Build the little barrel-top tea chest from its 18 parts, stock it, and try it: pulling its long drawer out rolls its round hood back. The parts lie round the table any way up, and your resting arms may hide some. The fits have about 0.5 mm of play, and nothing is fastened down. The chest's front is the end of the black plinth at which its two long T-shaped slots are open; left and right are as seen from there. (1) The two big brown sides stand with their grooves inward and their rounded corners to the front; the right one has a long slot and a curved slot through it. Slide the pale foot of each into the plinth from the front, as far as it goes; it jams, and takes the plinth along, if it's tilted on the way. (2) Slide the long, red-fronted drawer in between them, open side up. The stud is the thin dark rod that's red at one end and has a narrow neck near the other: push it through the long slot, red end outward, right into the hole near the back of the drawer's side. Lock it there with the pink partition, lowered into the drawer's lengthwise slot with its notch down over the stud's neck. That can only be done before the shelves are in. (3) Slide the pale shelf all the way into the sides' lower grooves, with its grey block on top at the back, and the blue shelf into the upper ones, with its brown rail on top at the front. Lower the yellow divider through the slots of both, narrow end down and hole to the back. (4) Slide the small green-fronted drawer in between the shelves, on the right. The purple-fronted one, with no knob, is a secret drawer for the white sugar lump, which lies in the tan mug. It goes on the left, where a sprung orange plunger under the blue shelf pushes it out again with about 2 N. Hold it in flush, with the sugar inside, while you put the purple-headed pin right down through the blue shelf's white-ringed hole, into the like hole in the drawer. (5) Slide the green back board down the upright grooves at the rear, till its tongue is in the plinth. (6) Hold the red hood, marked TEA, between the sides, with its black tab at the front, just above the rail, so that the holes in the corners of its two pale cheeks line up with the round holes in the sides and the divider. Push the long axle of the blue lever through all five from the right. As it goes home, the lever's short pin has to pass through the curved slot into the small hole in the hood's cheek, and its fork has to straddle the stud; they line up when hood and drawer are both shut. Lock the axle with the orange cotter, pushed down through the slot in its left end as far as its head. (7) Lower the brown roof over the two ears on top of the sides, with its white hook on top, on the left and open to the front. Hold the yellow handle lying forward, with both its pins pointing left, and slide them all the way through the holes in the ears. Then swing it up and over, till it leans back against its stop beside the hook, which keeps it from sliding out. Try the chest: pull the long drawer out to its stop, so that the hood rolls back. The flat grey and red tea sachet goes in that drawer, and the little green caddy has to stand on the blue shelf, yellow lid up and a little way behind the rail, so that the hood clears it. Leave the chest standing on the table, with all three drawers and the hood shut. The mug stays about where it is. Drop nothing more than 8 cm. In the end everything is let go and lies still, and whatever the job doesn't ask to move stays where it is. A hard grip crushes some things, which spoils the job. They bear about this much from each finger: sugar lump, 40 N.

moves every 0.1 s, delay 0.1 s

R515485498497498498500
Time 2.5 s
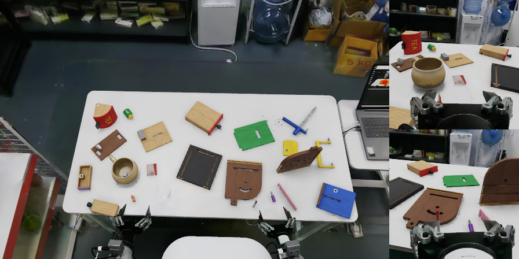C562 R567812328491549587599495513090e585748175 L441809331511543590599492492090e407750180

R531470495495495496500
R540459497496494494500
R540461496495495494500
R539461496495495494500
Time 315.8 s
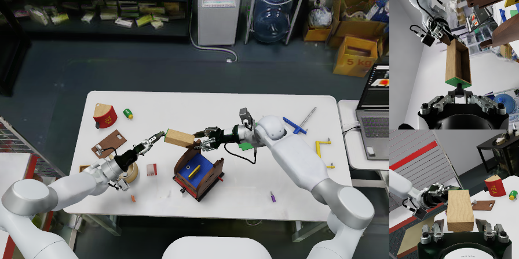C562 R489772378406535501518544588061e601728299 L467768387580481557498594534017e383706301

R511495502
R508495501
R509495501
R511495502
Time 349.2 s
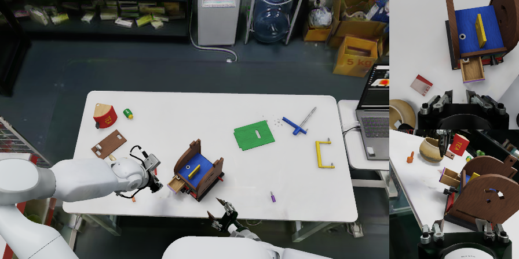C562 R510814332451552570555456571061e625737252 L458807351521596518561502420026e393667303

L470499517498508506500e519481506
L466498517497511507500
L469498516498508506500
L470498517499508506500
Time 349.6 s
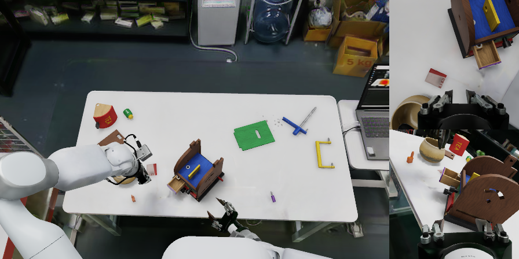C562 R510814332451552570555456571061e625737252 L447807357516598512550503413026e399662304

L469499515497510506500e520491509
L471498516498508505500e519492509
L469498517498509506500
L469499515497509506500
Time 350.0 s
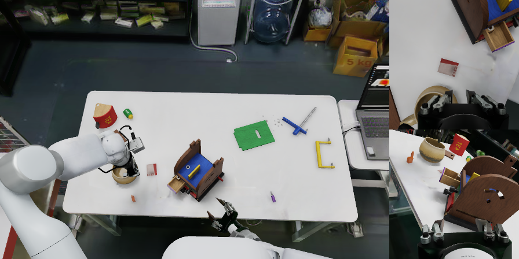C562 R510814332451552570555456571061e625737252 L436806362510599506536502407026e404660307

L472499515498508506500
L484500508499504503500
L487501506499503502500
L486501505498505502500
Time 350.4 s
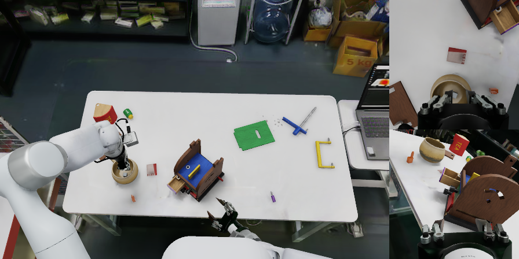C562 R510814332451552570555456571061e625737252 L428806366505600503528502404026e407660309

L486501506499505503500
L489501505499503503500
L491501503499503502500
L492500504499503501500
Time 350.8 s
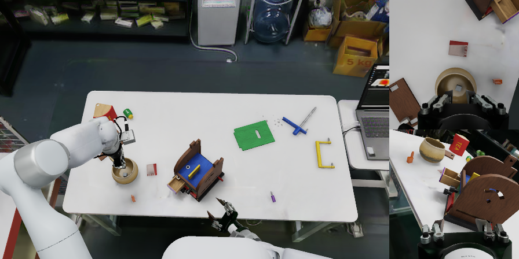C562 R510814332451552570555456571061e625737252 L424806368502600502523501403026e409661310

L492501503499502501500
L492501503499502502500
L492501502499502502500
L496501502
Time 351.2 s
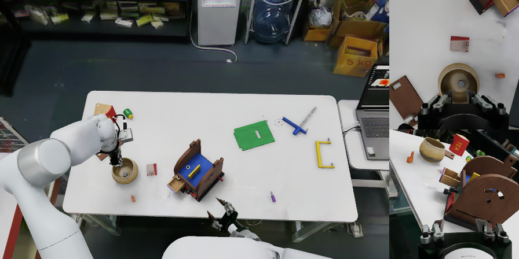C562 R510814332451552570555456571061e625737252 L421805370500600500519500402026e410662311

L498501500
hold
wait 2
L500508498498506500500
L501513498497511500500
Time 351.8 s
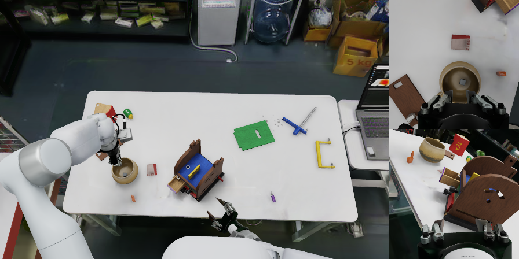C562 R510814332451551570555456571061e625737252 L420806370500600500515500401026e411663311

L500514498497510500500
L499508499498505500500
L499507500499504500500
L500507500499505500500
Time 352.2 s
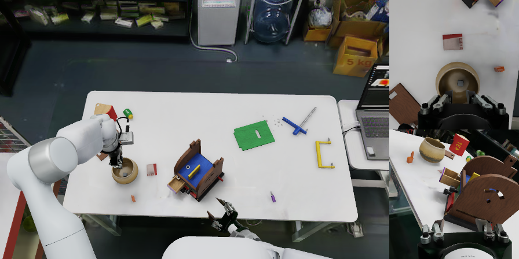C562 R510814332451552570555456571061e625737252 L420810369500600497505497400026e412666314

L500508498498505500500
L500508499498506500500
L500508500498506500500
L500507499499505500500
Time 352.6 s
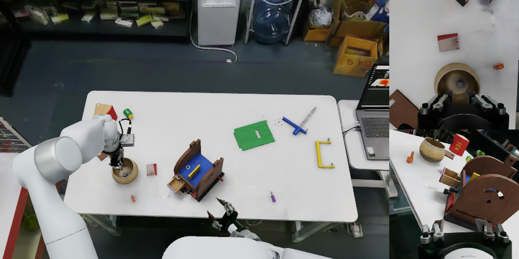C562 R510814332451552570555456571061e625737252 L421813369500600494496494400026e414668315

L499504500
hold
hold
hold
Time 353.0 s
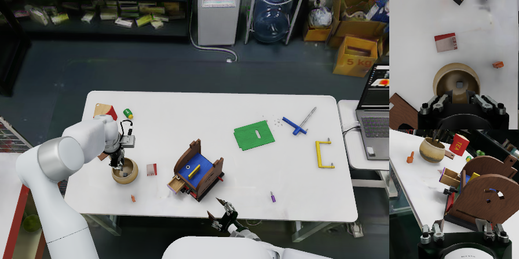C562 R510814332451551570555456571061e625737252 L421814368500600494494494400026e414670316

L500514499
L500525498
L501521496
L501516499
L502515501500501500500
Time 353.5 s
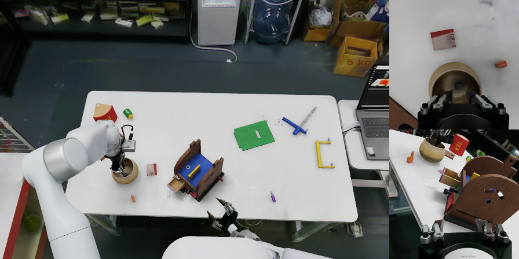C562 R510814332451552570555456571061e625737252 L420822368499600494494494400026e415675318

L502516498
L502513500
L502509501
L502507501
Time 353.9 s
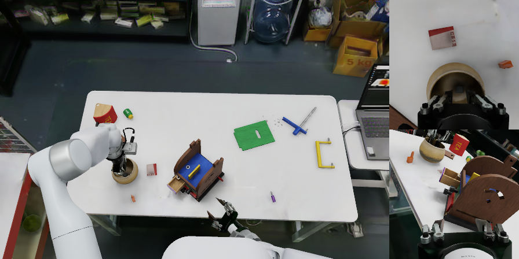C562 R510814332451551570555456571061e625737252 L420828367499600493493493400026e415679319

L502507500e496507500
L502506500e495506499
L502506500500500499500
L502506501
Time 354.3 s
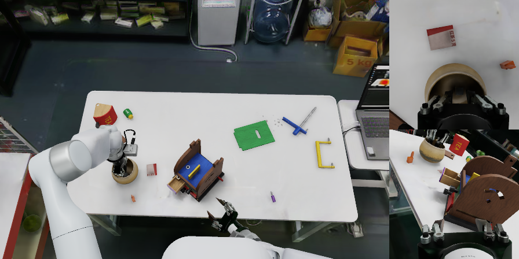C562 R510814332451551570555456571061e625737252 L420830367499600493493493401026e415681320

L501506501
L502503501
L502500501
L502500501501501500485
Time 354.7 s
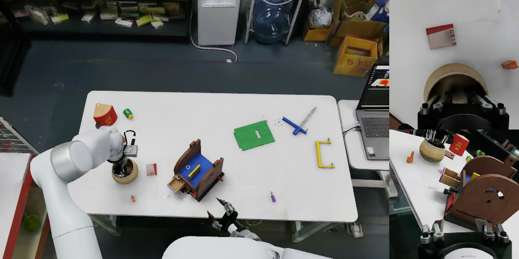C562 R510814332451551570555456571061e625737252 L420832367499600493493493401026e415683320

L502500501501501500485
L502499499500500499490
L501499500500500499495
L501499501500500500495
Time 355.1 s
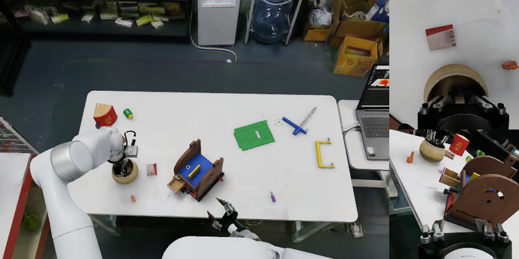C562 R510814332451551570555456571061e625737252 L420832367499600493492493401016e415683320

L501499501500500500495
L501500501500500500505
hold
hold
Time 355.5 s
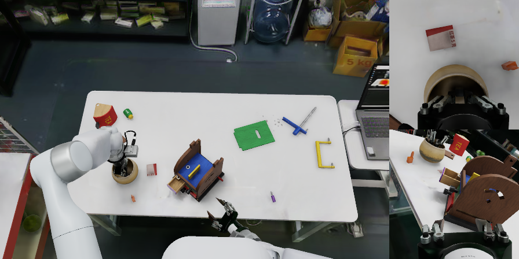C562 R510814332451551570555456571061e625737252 L420832367499600493492493401016e415682320

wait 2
L500488501
L500476502
L499469504
L497470502
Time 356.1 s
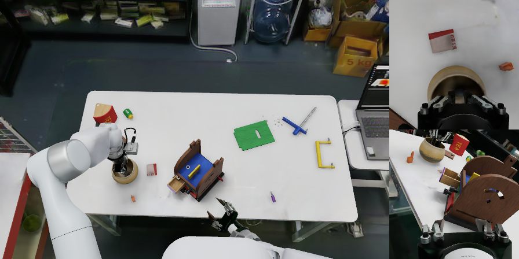C562 R510814332451551570555456571061e625737252 L421824368500600493492493401016e414677318

L497471501
L497471502
L497471502e491481489
L497471501e490482488
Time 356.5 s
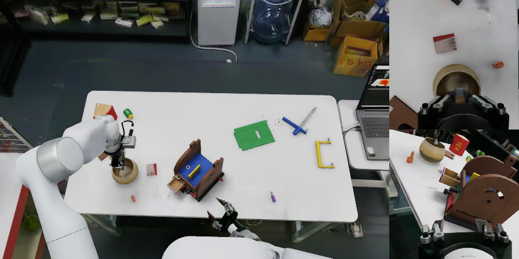C562 R510814332451551570555456571061e625737252 L421814368499600493492493401016e413670316

L515482497502505499500
L530493493503510499500
L538500487501512499500
L523500492501507499500
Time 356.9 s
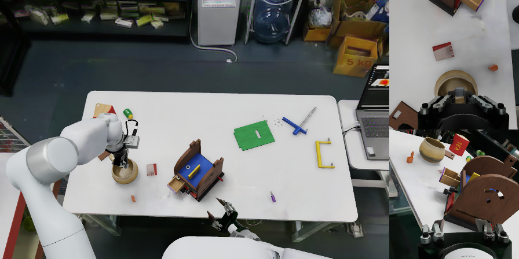C562 R510814332451551570555456571061e625737252 L427808367499600495484495401016e413664313

L523500493501507499500
L528500491502510499500
L537499488502512499500
L523499492501508499500
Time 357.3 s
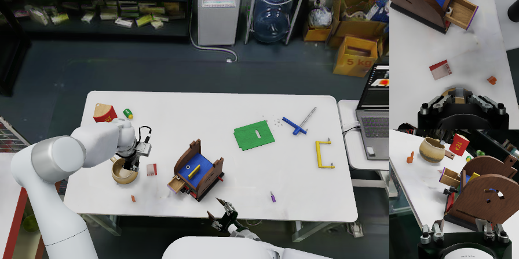C562 R510814332451551570555456571061e625737252 L440808363500600498469498405016e417662314

L523500493501508499500e501499500
L528500492502510499500e502499500
L538500488502511498500
L523500491501507500500
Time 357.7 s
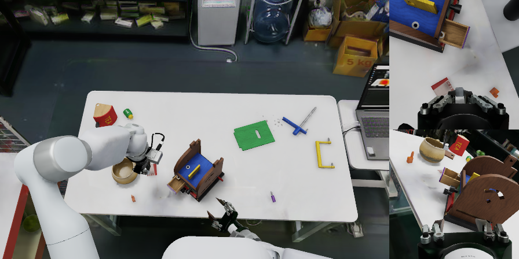C562 R510814332451551570555456571061e625737252 L449808360501600500459501409016e419661314

L523500492502508500500
L528500492503510499500e503501502
L534500488501511499500e503503502
L524500492501507499500
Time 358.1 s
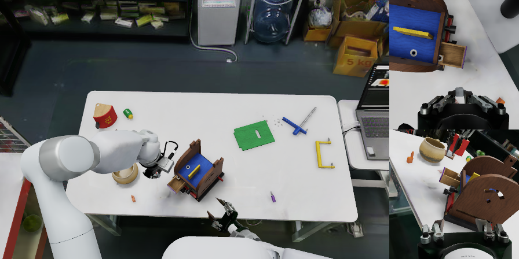C562 R510814332451551570555456571061e625737252 L461808357502600503446504416016e422660315

L519501493501506499500
L517501493501506499500
L517501494501506499500e498506502
L514501494500505500500e495507502
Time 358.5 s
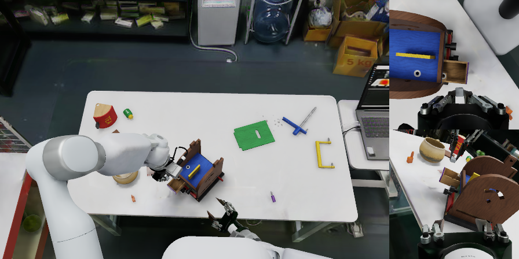C562 R510814332451551570555456571061e625737252 L468808355504600505438506421016e424660315

L512501494500503499500
L510501496
L507501496500502500500
L508501497500503500500
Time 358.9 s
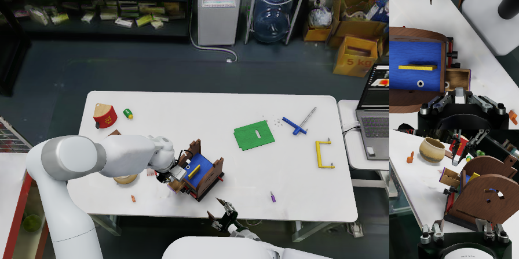C562 R510814332451551570555456571061e625737252 L472808353504600505436507423016e423662316

L508501497500503500500e494507502
L507501496500503500500e491509501
L505502496
L502501497
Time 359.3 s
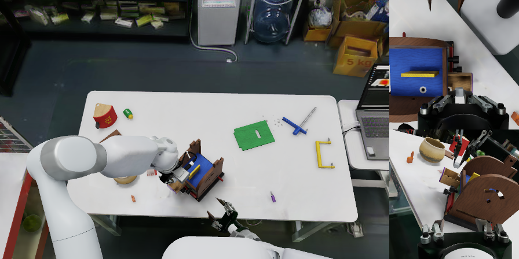C562 R510814332451551570555456571061e625737252 L475808352505600505433507426016e422664316

hold
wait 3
L501505498
L502509497
L501513497
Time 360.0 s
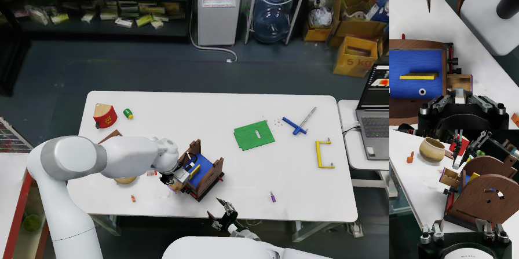C562 R510814332451551570555456571061e625737252 L475809352505600505433507426016e422665317

L500514499
L499510500e494513503
L499509501e492513502
L502508501
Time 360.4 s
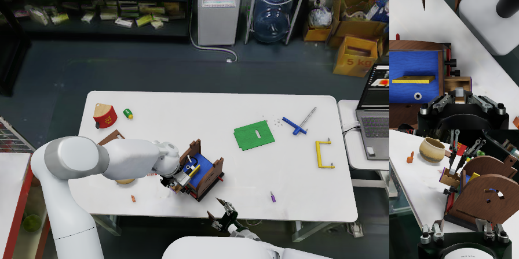C562 R510814332451551570555456571061e625737252 L475814351504600505433507426016e421669318

L501508500
L500506501
L500506501
L500506501
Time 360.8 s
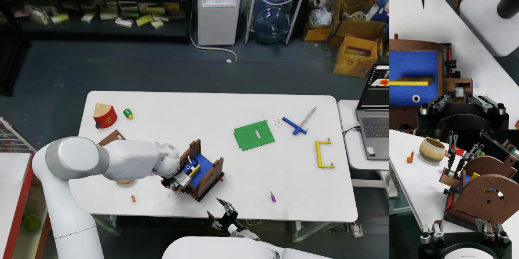C562 R510814332451551570555456571061e625737252 L476816351505600505433507426016e421672319

L499507500e495509501
L499507501e494510501
L501504500
hold
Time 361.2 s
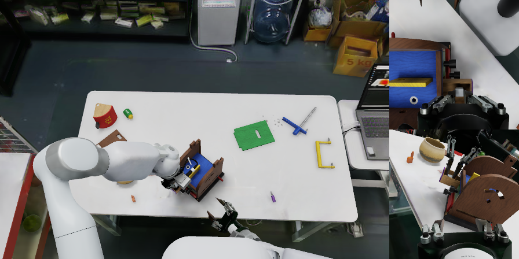C562 R510814332451551570555456571061e625737252 L475818351504600505433507426016e420674320

hold
hold
L499500500500500500514
L499500500500500500507
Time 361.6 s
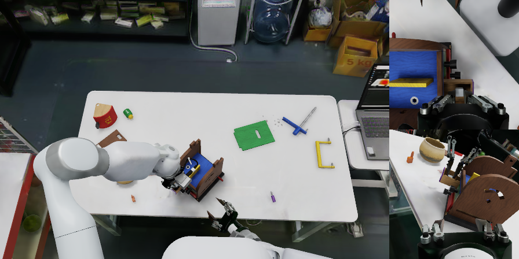C562 R510814332451551570555456571061e625737252 L476818351505600505433507426017e420675320

hold
hold
hold
hold
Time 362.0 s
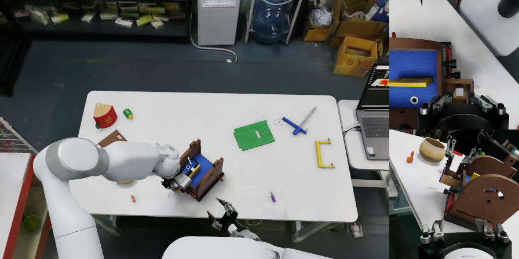C562 R510814332451551570555456571061e625737252 L475818351505600505433507426023e420674319

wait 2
L500497500
L500494500
L500489500
L500486500
L501480500
L501474499
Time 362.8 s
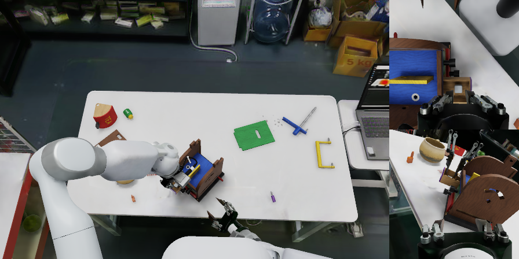C562 R510814332451551570555456571061e625737252 L475814351504600505433506426023e418671318

L501471500e489484490
L501472500e489485490
L502483501
L502493501
